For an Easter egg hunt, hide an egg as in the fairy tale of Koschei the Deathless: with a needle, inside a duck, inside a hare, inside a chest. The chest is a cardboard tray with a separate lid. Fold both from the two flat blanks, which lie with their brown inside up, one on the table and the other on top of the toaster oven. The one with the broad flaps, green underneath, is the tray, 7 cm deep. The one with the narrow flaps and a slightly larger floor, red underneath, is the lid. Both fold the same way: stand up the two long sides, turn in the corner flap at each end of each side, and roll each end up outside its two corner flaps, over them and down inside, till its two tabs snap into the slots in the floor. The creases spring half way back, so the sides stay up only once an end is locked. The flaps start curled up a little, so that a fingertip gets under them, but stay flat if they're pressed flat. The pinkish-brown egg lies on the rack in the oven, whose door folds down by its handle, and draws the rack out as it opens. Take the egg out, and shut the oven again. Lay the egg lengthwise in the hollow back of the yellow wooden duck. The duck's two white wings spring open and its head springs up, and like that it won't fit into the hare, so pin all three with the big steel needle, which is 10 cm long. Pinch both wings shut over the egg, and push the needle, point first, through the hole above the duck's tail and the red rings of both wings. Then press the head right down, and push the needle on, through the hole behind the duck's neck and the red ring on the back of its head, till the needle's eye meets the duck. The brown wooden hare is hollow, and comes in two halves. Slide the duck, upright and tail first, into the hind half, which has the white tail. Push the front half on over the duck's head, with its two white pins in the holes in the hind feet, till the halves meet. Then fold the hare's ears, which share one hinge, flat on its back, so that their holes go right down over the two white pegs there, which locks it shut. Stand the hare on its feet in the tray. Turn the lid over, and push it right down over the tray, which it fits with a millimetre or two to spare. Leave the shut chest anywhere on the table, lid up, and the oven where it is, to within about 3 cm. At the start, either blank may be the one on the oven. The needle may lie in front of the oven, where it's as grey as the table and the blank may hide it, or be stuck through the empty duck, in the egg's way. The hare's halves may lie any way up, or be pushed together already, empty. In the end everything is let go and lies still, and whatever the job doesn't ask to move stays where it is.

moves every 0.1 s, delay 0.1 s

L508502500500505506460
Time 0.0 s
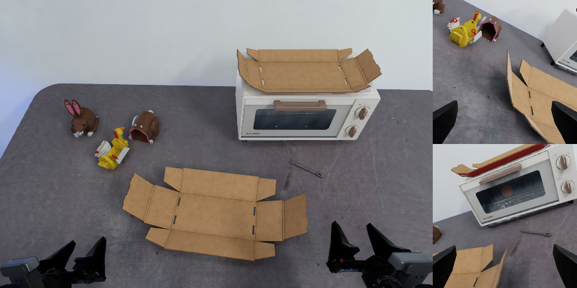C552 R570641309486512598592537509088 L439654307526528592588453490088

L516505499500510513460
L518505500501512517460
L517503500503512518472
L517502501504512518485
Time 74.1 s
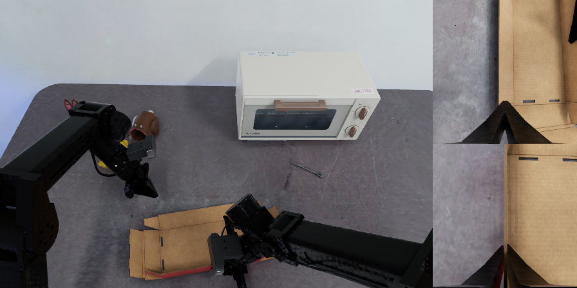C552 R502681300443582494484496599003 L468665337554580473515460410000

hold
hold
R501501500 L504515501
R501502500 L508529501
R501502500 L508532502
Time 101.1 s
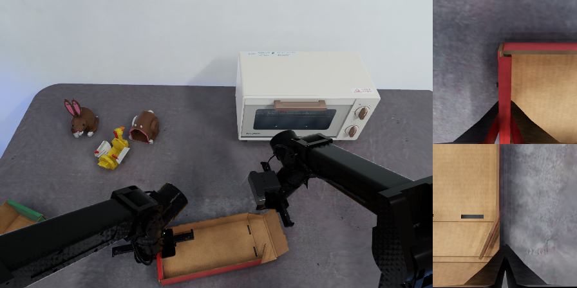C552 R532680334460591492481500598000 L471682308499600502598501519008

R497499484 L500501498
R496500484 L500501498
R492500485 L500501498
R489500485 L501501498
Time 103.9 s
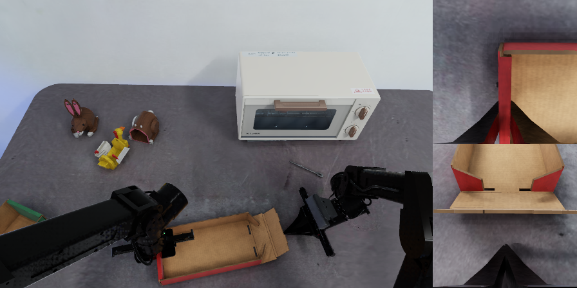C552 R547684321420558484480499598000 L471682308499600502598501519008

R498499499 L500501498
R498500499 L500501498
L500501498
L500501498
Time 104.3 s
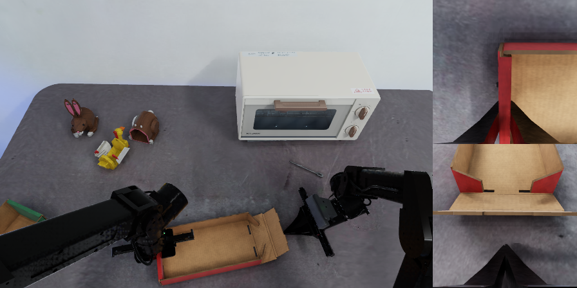C552 R546684321419557484480499598000 L471682308499600502598501519008

L500501498
L501501498
L501501498
L500501498
L500501498
L500501498
L500501498
R490501498 L500501498
R479501496 L500501498
R474498498502501497500 L501501498
R475495500503502494500 L501501498
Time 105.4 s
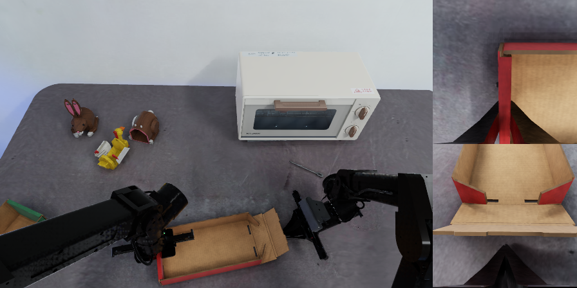C552 R541684318419557482479501598000 L471682308499600502598501519008

R482492502501504488500 L500501498
R487491502499506483500 L500501498
R490491502496509482500 L500501498
R491493502494511483500 L500501498
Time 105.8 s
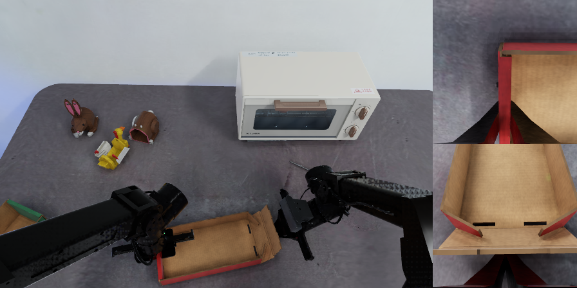C552 R534681317429569486483503599000 L471682308499600502598501519008

R491494502492514486500 L500501498
R489494502491515488500 L501501498
R490490502491516489500 L501501498
R490486502492517491500 L500501498
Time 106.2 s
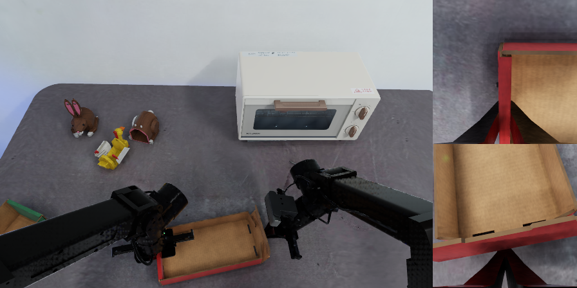C552 R532680317443581488502516599000 L471682308499600502598501519008

R489482502492517493500 L500501498
R489481502492517493500 L500501498
R489484503493518493514 L500501498
R490489504493519494508 L500501498
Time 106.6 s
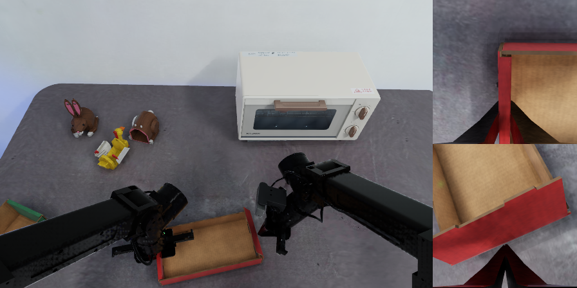C552 R530675316453588490525524594001 L471682308499600502598501520008

R490491504493520494507 L501501498
R488491503493519495500 L501501498
R488494504495519495509
R491499505496519494508
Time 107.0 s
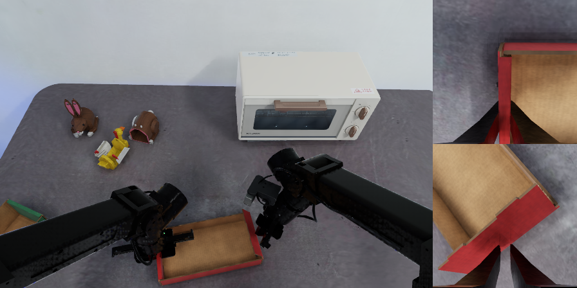C552 R528672316461591491549529582011 L471682308499600502598501519008

R495503506496519491512
R496503506496519490509
R499504506497520490513
R502505506498521491509
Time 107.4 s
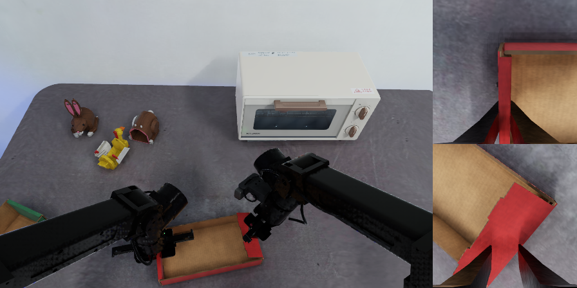C552 R526673317469595492569528566026 L471682308499600502598501519008

R503507506499521491514
R504507506499521490510
R503507505500521490505
R502505504501521490500
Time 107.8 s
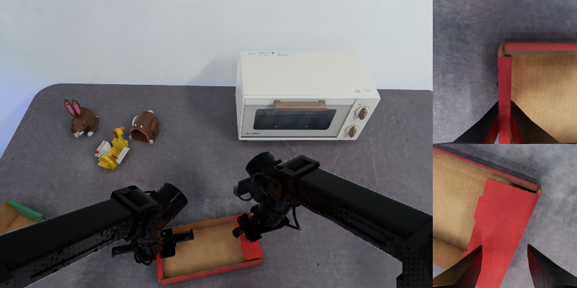C552 R526676316478597493586522546041 L471682308499600502598501519008

R502505504502521489500
R503505504502521489500
R504507505503514488488
R504508506504508488488
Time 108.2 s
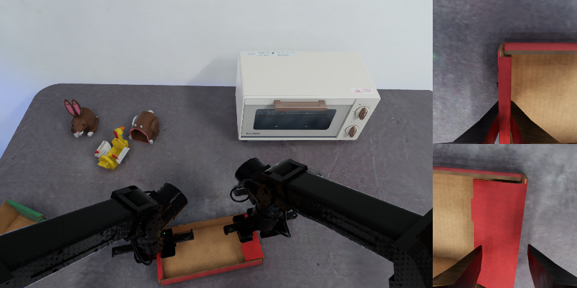C552 R526678315488599495596512524039 L471682308499600502598501519008

R506508507505504489493
R506507508505502492485
R505507508505501496486
R503508507504501498492
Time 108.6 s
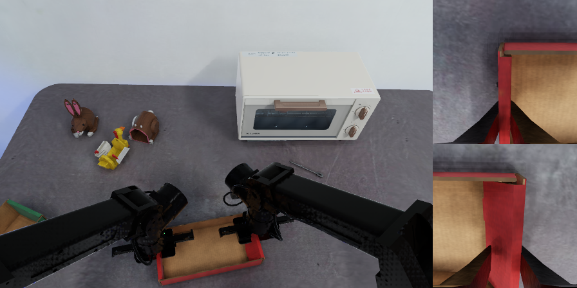C552 R527681315498600497598503520021 L471682308499600502598501519008

R502505507503501498500
R502502507503501498500
R502500507504501499500
R502500507504501499483
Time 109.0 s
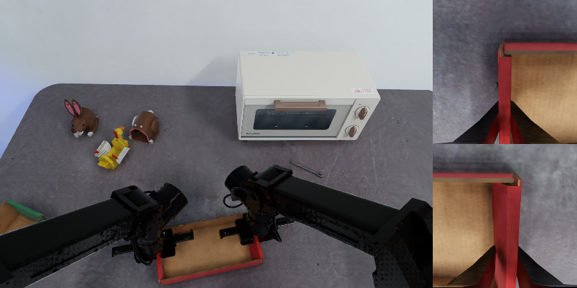C552 R527682315498600497598502520017 L471682308499600502598501519008

R502500507503501499483
R499500507503500500491
R498500506503500500492
R498500505502500501492
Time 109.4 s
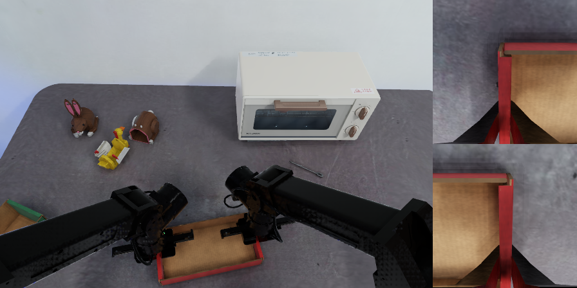C552 R528683315500600498598500519008 L471682308499600502598501520008

R498500505502500501492
R498500505
R498500505
R498500505
R498500504
R498500504
R499500504
R499500504
R499500503
R499500503
R499500503
R499500503
R499500502
R499500503
R499500502
R499500502
R499500502
R499500502
R499500502 L500501499499501500527
R499500502 L500501498499501500527
